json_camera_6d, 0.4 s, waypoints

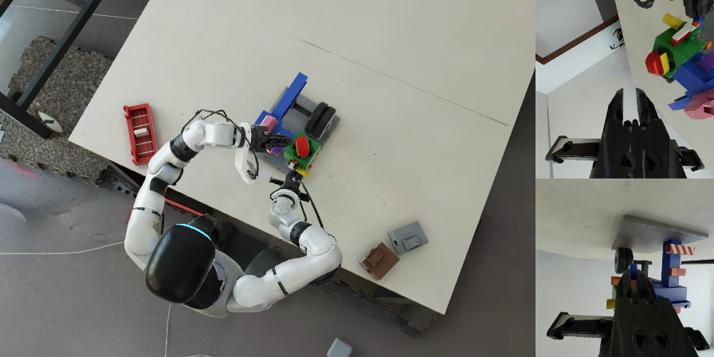R 77 -15 1345, 27 -62 73, -95 -30 9, 10. L 49 -91 1171, 91 3 42, -40 -18 90, 20. Camera 1398, 0 -23 -97
{"right": {"position": [0.077, -0.015, 1.345], "rotation": [-0.159, 0.723, 0.672, -0.951, -0.295, 0.092], "gripper": 0.010}, "left": {"position": [0.049, -0.091, 1.171], "rotation": [-0.106, 0.983, 0.152, -0.403, -0.183, 0.897], "gripper": 0.020}}

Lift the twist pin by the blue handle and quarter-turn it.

{"right": {"position": [0.064, -0.020, 1.346], "rotation": [-0.306, 0.661, 0.686, -0.842, -0.524, 0.130], "gripper": 0.000}, "left": {"position": [0.049, -0.091, 1.171], "rotation": [-0.107, 0.983, 0.152, -0.403, -0.182, 0.897], "gripper": 0.020}}
